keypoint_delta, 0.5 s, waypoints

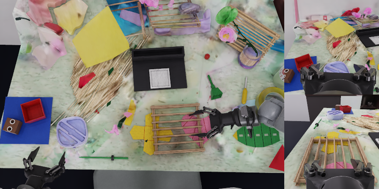R 195 1282 254, -87 49 -7, -8 -1 100, 79. L -301 1108 134, 15 59 79, 98 -1 -18, 89. Camera 1326, 0 96 28, 100 0 0

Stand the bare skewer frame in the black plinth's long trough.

R475525495499500496500501505
